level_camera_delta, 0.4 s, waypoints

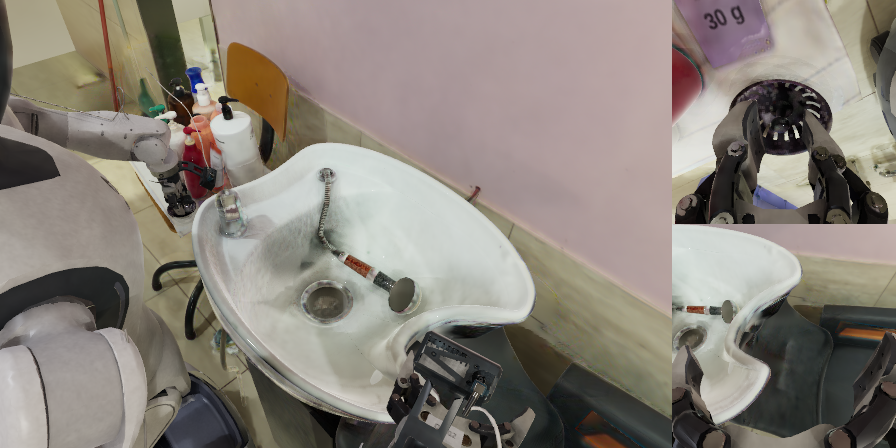R 146 491 245, 52 27 81, 84 2 -54, 126. L -442 924 992, 7 100 5, 11 4 -99, 33. Camera 945, 0 71 71, 100 0 0

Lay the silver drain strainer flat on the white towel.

R500500500 L500481501500500500505
